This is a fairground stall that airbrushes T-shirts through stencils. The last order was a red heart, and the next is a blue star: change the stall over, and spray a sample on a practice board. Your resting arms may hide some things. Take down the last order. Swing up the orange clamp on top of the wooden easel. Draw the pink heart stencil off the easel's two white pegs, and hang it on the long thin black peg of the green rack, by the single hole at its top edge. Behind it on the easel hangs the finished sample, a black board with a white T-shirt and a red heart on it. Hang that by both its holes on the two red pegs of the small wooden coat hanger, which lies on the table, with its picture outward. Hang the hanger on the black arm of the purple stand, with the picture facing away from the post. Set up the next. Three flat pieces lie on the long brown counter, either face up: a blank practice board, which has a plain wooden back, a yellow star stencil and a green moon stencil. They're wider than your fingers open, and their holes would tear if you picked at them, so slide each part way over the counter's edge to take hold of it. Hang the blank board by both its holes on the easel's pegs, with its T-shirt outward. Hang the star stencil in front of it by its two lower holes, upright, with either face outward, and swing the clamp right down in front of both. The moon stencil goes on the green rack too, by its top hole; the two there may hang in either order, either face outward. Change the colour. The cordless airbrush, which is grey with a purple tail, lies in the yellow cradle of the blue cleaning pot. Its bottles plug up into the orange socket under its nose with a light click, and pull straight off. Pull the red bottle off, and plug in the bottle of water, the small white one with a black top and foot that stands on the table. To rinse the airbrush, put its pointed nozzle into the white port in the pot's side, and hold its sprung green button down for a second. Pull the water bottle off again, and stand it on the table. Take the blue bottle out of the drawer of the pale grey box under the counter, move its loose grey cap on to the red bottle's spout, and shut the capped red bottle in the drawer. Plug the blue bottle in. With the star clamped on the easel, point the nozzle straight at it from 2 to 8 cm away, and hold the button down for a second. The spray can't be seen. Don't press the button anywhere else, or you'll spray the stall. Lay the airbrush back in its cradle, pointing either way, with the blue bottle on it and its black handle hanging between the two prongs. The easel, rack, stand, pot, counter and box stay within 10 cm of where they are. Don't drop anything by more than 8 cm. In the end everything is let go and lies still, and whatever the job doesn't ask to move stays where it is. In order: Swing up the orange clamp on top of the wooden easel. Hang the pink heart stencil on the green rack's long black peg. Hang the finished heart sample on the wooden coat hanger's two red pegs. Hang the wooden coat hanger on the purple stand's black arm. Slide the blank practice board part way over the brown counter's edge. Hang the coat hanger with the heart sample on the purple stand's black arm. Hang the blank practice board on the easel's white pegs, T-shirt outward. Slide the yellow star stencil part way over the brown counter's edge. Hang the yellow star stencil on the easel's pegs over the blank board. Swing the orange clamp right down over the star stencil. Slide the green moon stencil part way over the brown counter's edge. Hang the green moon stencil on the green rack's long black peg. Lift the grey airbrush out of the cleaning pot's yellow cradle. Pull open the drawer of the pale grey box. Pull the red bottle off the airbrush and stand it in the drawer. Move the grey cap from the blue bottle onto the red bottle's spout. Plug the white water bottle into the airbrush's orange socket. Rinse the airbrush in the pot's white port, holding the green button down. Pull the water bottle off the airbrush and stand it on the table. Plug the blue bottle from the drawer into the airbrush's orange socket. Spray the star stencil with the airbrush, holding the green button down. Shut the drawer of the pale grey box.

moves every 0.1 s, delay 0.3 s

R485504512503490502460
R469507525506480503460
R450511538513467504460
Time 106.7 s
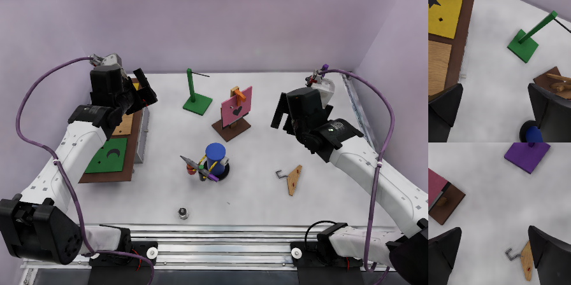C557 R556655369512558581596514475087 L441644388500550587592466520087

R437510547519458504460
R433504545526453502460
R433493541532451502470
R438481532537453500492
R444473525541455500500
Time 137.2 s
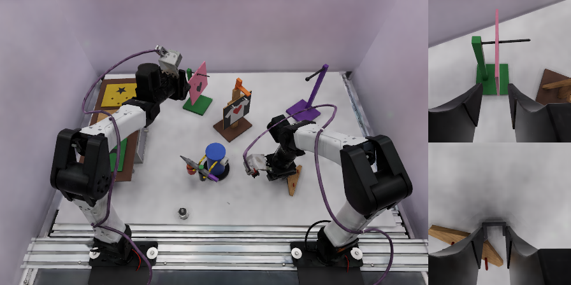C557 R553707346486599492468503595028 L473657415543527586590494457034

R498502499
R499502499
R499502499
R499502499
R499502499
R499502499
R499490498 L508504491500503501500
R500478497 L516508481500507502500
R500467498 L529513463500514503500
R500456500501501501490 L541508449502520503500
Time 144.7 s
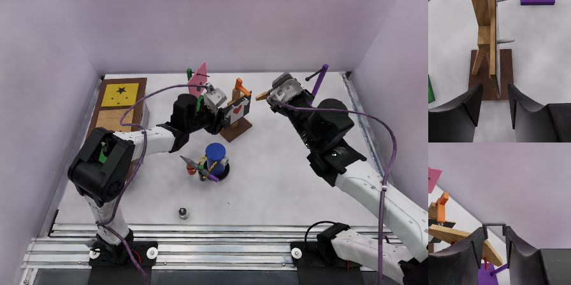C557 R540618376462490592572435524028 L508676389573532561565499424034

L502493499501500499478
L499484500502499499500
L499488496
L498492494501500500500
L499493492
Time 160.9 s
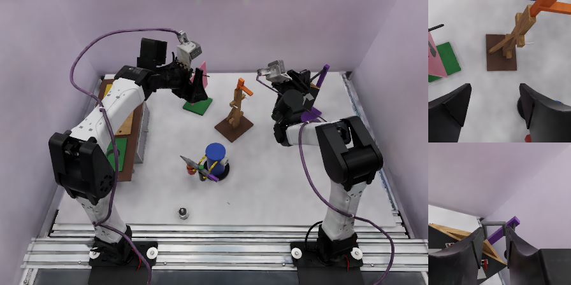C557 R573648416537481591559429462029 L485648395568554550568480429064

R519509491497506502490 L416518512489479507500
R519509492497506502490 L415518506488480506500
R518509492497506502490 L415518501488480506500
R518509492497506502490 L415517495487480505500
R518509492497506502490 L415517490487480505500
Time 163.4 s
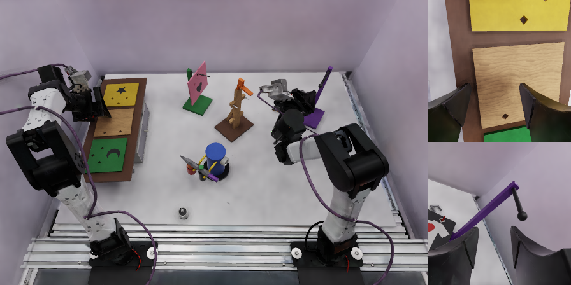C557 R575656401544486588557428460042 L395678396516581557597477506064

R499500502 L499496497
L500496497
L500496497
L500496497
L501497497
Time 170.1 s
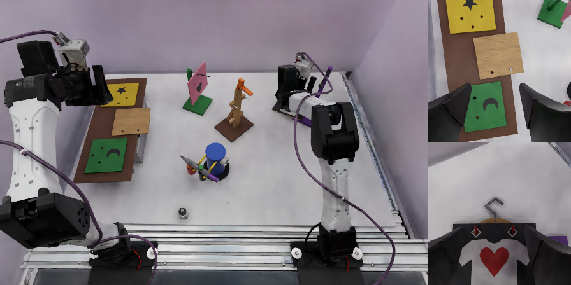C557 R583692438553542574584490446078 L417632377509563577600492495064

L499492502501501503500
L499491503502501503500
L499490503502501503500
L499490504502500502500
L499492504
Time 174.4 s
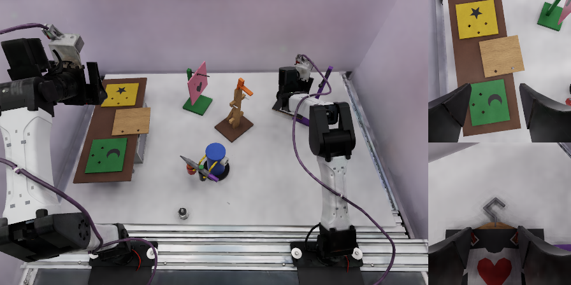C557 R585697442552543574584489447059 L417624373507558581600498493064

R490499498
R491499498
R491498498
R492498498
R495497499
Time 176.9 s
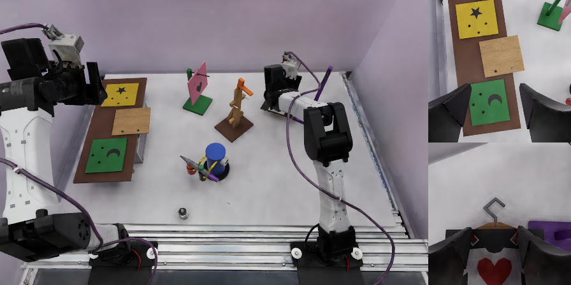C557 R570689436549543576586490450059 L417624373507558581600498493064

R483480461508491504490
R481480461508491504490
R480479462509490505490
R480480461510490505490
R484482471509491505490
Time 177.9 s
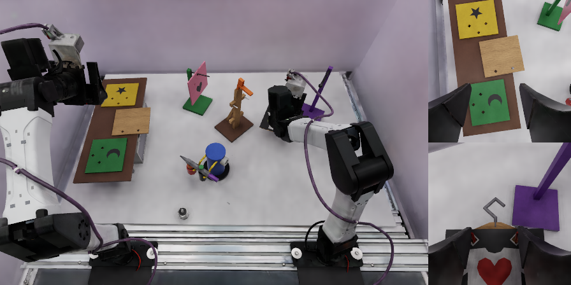C557 R564680408537537585592499460059 L417624373507558581600498493064

R491498461507491504490
R493501460507491504490
R494503461507492504490
R494504462507492504490
R495508463506492504490
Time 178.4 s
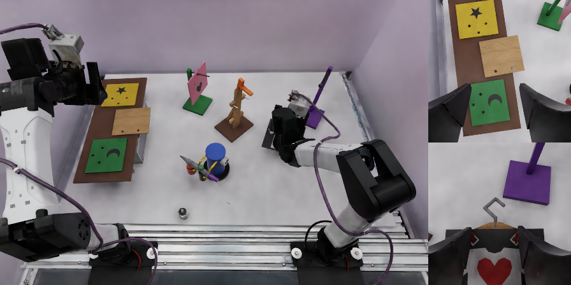C557 R563684391531537588594499467059 L417624373507558581600498493064

R496510464506492504490
R496506474506493504490
R494508484504494503490
R492508494504495503490
R491509498503496502490
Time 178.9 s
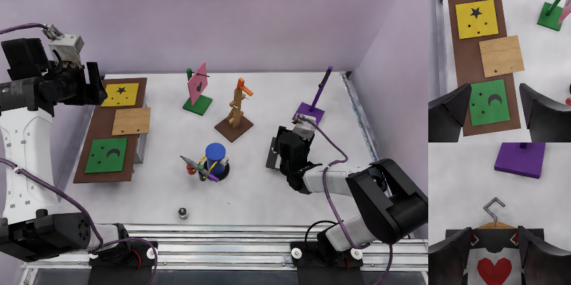C557 R564691375526536590596500472059 L417624373507558581600498493064

R491514499502496502490
R492513499501496501490
R493508500502496502490
R494509498501496501490
R495511496499496500490
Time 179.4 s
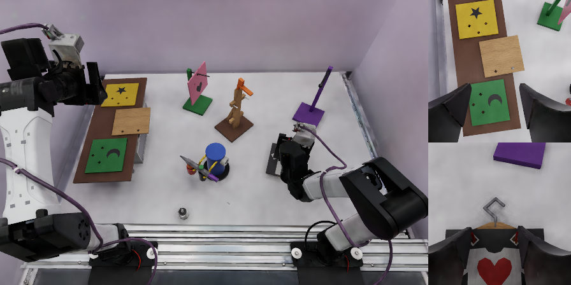C557 R564695373525535590596501473059 L417624373507558581600498493064

R495511495498496500490
R495509495498496500490
R495506495499496500490
R495505496499496500490
R495505496499496500490
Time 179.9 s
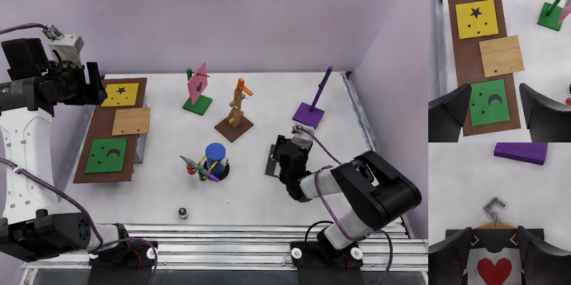C557 R564697373525535590596501473059 L417624373507558581600498493064

R495506495499496501490
R495505496500497500490
R496504497
R497502499500498500519
R500500499500499500519
R502493501499501501519
R504486502
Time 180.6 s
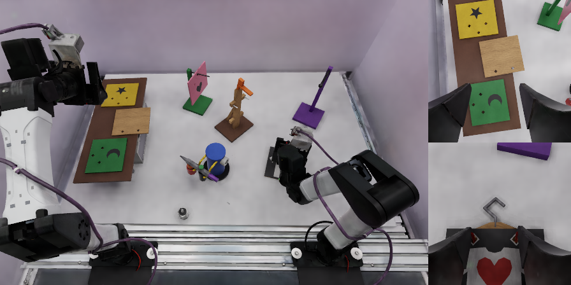C557 R563699372522536591597501476059 L417624373507558581600498493064

R505485501495503502500
R505484501493503503500
R504491499487502504500
R507500495482502503500
R508505493477502503500
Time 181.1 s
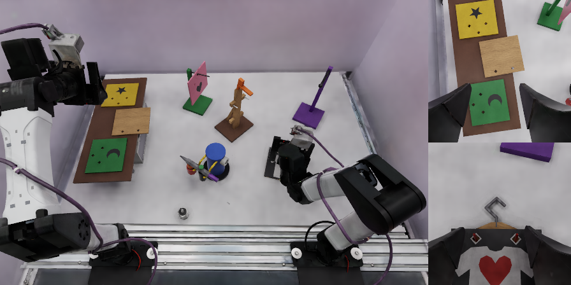C557 R562696372520536591597503477078 L417624373507558581600498493064

R507505491475502504500
R507507490473502505500
R507509487472502505500
R508508486472502505500
R507508485472502504500
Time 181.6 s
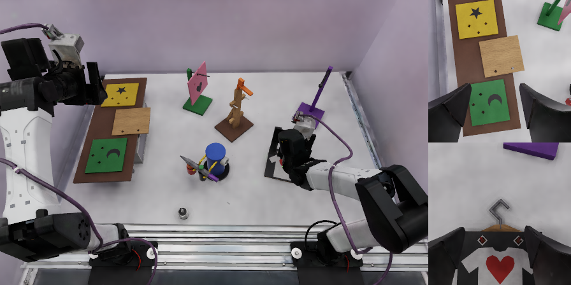C557 R561693373518551584597504477078 L417624373507558581600498493064

R507508484472502504500
R507509483472502504500
R508507482472502504500
R508505483472503504500
R508503483472501504500
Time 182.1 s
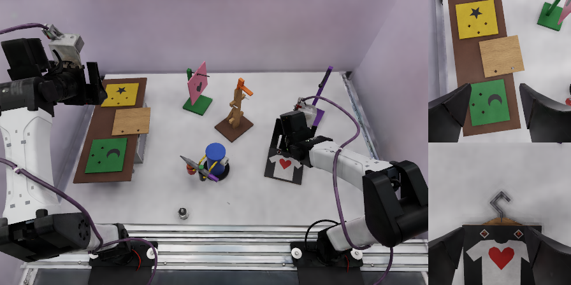C557 R561692373513572569597505476078 L417624373507558581600498493064

R508503482472499503500
R508502480471499503500
R508501479471499503500
R507500479471500504500
R508499477471500504500
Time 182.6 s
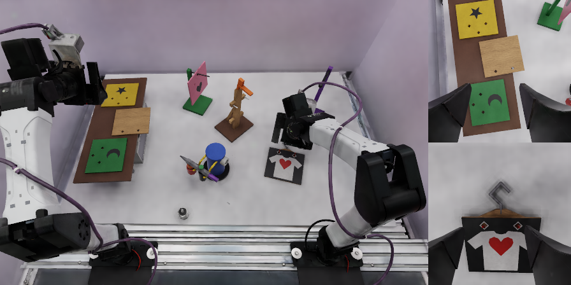C557 R561692373508587548597505475078 L417624373507558581600498493064

R508498476470500504500
R508496476470500504500
R506495477470500504500
R506494477471501505500
R505499479476501504500
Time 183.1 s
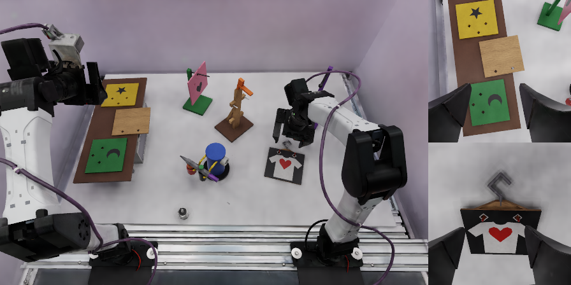C557 R561692373501597524597505475078 L417624373507558581600498493064

R505503480481501502500
R505505481486501501500
R505503485489501500500
R506502488492501500500
R506502489493501500500
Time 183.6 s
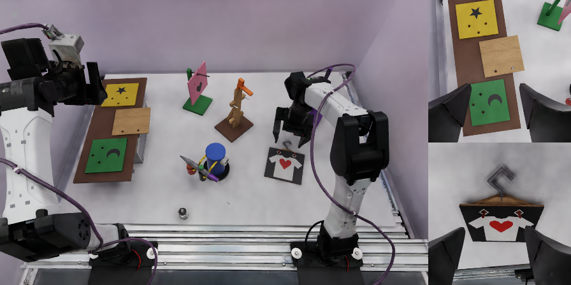C557 R560694372496600504596505474078 L417624373507558581600498493064

R507504488493501499500
R507506488493501499500
R507507488494501499500
R507505488494501499500
R508504487493501499500
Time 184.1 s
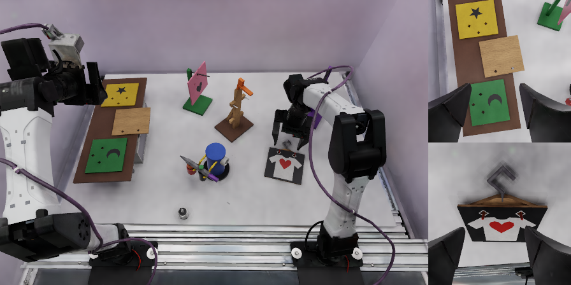C557 R560696371495600501596505474078 L417624373507558581600498493064

R507501488494501499500
R507501488494501499500
R507501488494501499500
R507501488494501499500
R507501489494501499500
R504500490495501499500
R502500493496500500500
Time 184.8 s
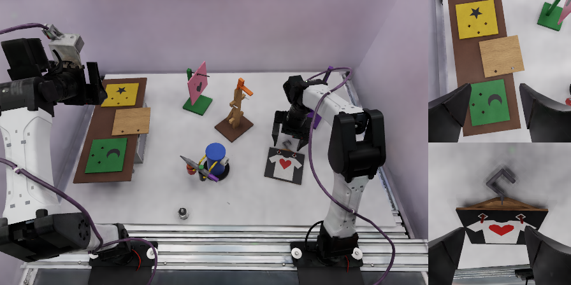C557 R560697371495600501596505474078 L417624373507558581600498493064

R500499496
hold
hold
R499500502
R499500503
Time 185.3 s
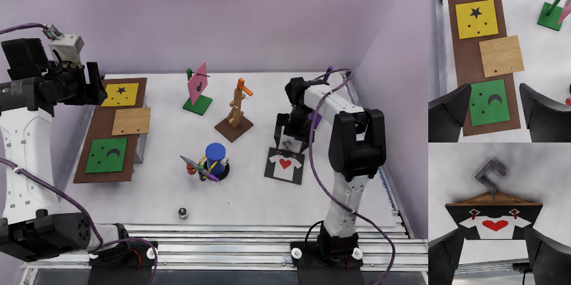C557 R561697368496600495596503473078 L417624373507558581600498493064

R500500503
R500499503
R500499503
R500499503
R500499503
R500499503
R500499503
R499499503
R499499502
R499499502
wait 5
R499505500501500499500
R498510501
R498514500
R499518498
R499518496
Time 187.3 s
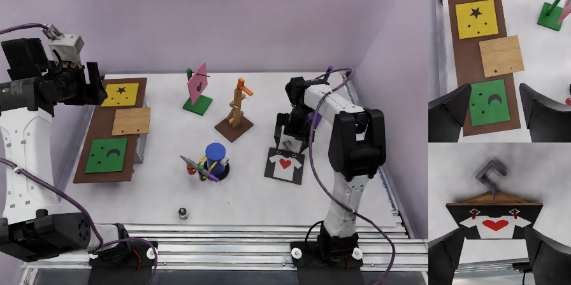C557 R561697369495600496596503473078 L417624373507558581600498493064

R499516496
R499513497
R499512496
R499510496
R499509496
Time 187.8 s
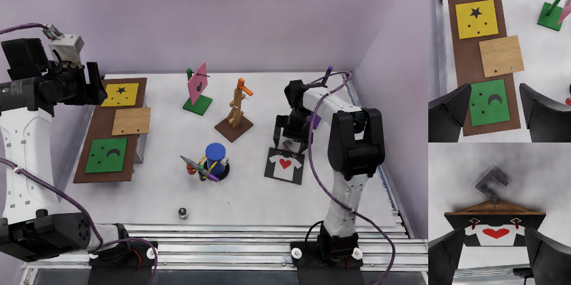C557 R561701369495600496596504473078 L417624373507558581600498493064

R499507496
R499506496
R500506495
R499506495
R499505495
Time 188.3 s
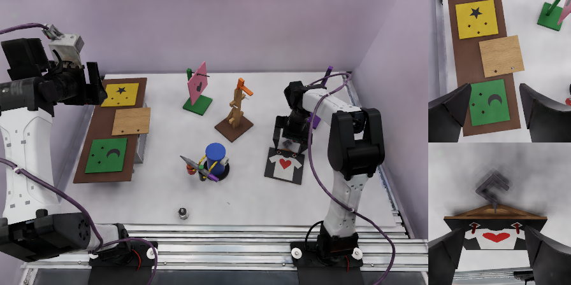C557 R561702370495600497596504473078 L417624373507558581600498493064

R499503497
R499501499499501500460
R499500500499500500460
R499491500500500500460
R499482501501500500460
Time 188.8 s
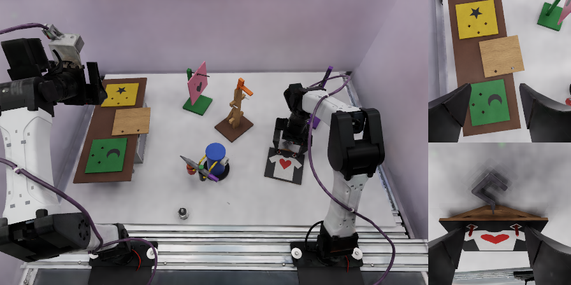C557 R561704368495600496596503473073 L417624373507558581600498493064

R499481500501500500460
R499480501501500500460
R500479499500500500490
R500476498
R500477500
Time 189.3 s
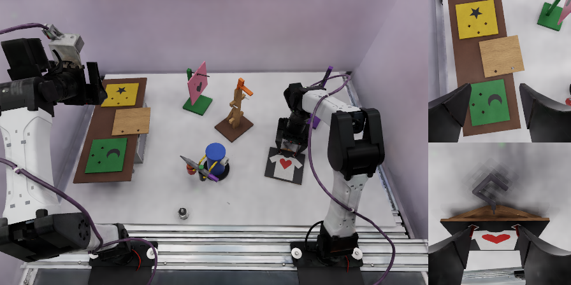C557 R561703368496600496596503472059 L417624373507558581600498493064

R499478502
R499481502
R499483501
R500486499
R500486499
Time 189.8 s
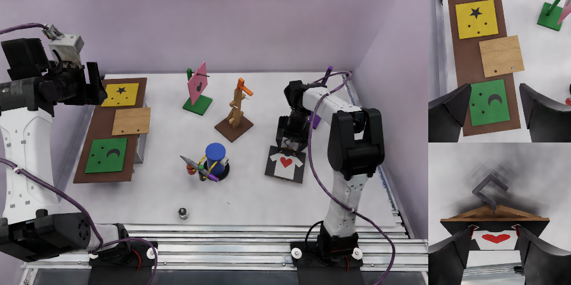C557 R561700369496600495596503472059 L417624373507558581600498493064

R500486500
R500486500
R500488500
R500490500
R500492500
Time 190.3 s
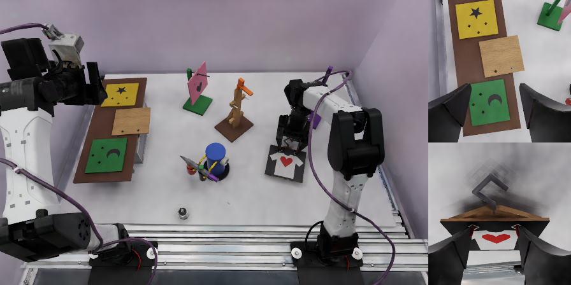C557 R561699369496600494596503472059 L417624373507558581600498493064

R499493501
R499493502
R499496502
hold
hold
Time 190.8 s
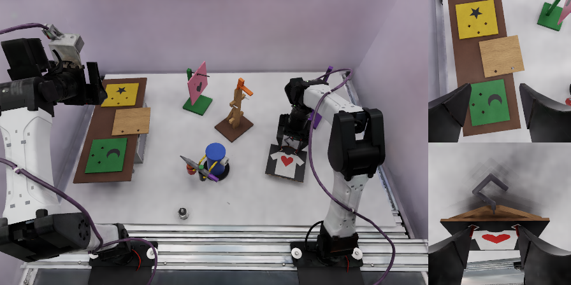C557 R561697368496600494596502472059 L417624373507558581600498493064

R500502501
R500502501
R500502501
R500502501
R500502501
R500502501
R500502500
R500502500
R500502500
R500502500
R500502500
R501494506503497499490
R502486512506495498490
R501483524515493496490
R499482533523490493490
R497479541530490491490
R494473550537489490490
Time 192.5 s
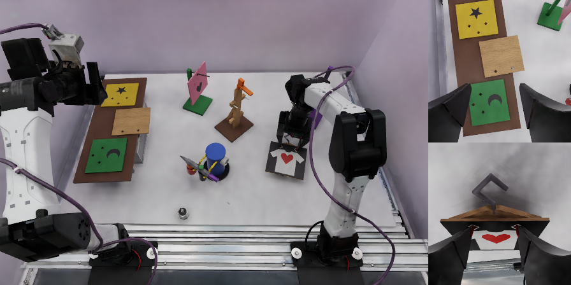C557 R561695370496600498596503474059 L417624373507558581600498493064

R495467555541491490490
R497464558543493489490
R499461558544496488490
R500458557545498488490
R502456553546501487490
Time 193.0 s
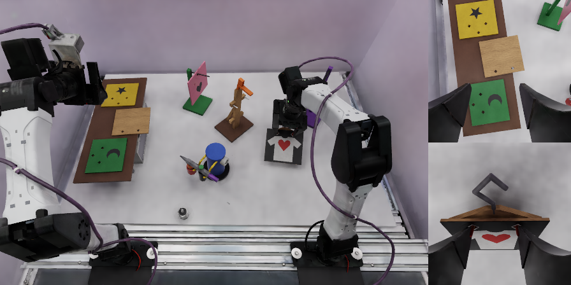C557 R558688383504595530599501486059 L417624373507558581600498493064

R504453548547504486490
R507450540548507486490
R509446533548510487490
R513442520549514489490
R517438510549517491490
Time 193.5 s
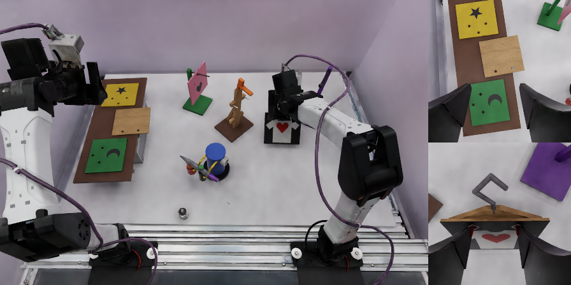C557 R557681397515573567599490489059 L417624373507558581600498493064

R522437494549521495490
R526437482548523498490
R532443473544525503490
R536450467541525507490
R531462482530518507490
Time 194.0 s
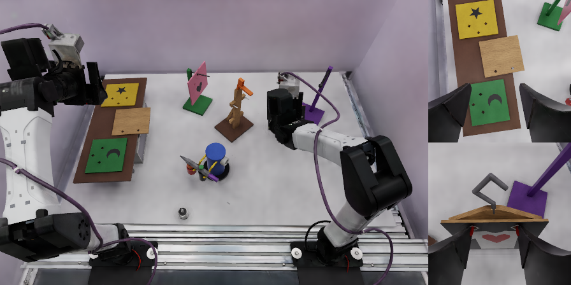C557 R560672399532535588595482473059 L417624373507558581600498493064

R524474497521511506490
R517481511513505504490
R517490518508502503490
R518494518506503502490
R516493518505502502490
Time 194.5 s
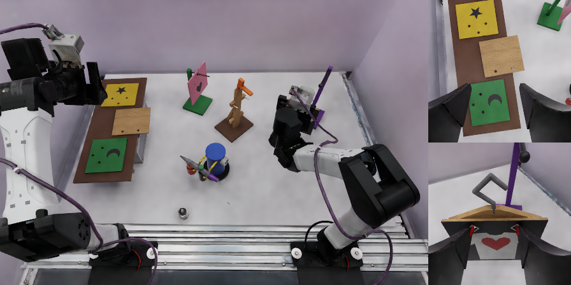C557 R568663392548508587588495452059 L417624373507558581600498493064

R510488514507501502490
R508484513507501502490
R506486510507501502490
R505489508506500502490
R505494506505500501490
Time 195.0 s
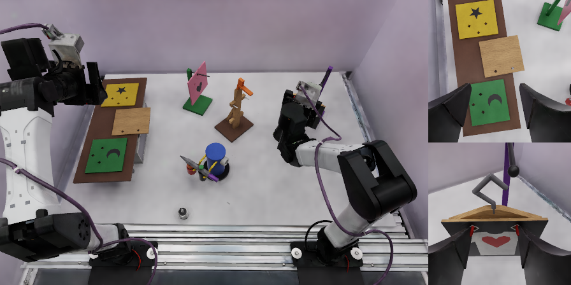C557 R573661396551506586586498449059 L417624373507558581600498493064

R505495506504500501490
R505495506504500501490
R505495505504500501490
R504496505504500501490
R501496503503500501490
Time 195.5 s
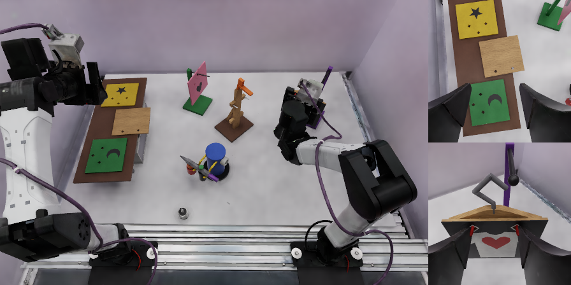C557 R573659397551504586586499449059 L417624373507558581600498493064

R499496502
R499497501
R499498501
hold
hold
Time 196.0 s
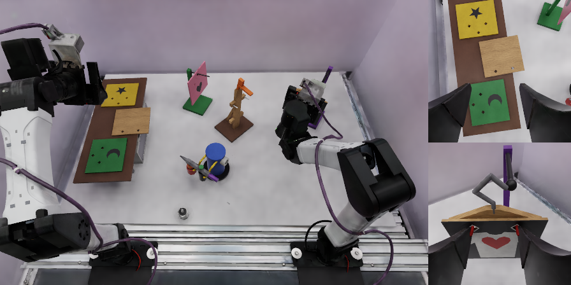C557 R574659398552502586586502448059 L417624373507558581600498493064

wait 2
R502500502500500499490
R503499505501500498490
R504499507
R506499509502500498490
R507499509503500498490
R506498509503500499490
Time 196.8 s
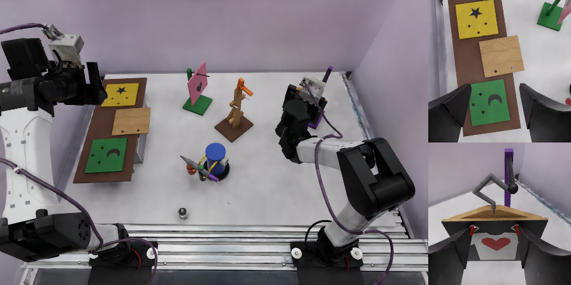C557 R574658399551501586586502449059 L417624373507558581600498493064

R506500509
R505500509501499500490
R506498509
R506498509
R505498509
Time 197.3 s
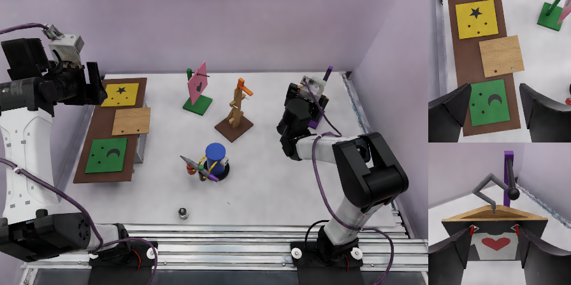C557 R577659402552499585585501448059 L417624373507558581600498493064

R505500509
R503502506
R504504505
R505505505
R506505505
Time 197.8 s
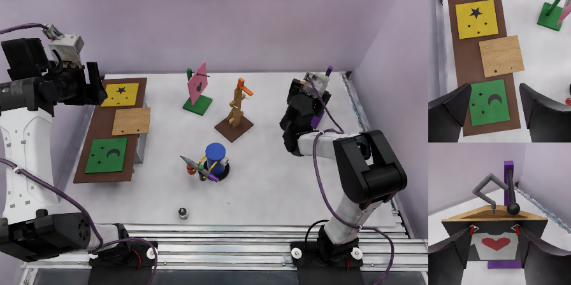C557 R579657405552497586586502448059 L417624373507558581600498493064

R507505506
R505505504
R502505502
R500506501
R500506500
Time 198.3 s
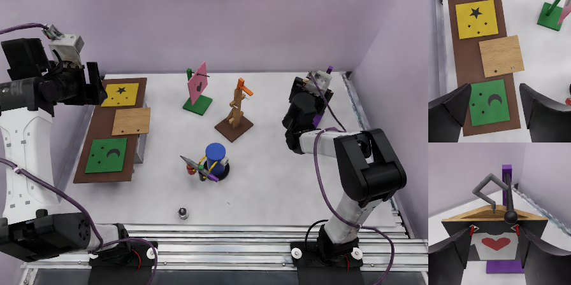C557 R581657407552497586586502448059 L417624373507558581600498493064

R500506500
R500506500
R500506500
R500504500
R501503500
hold
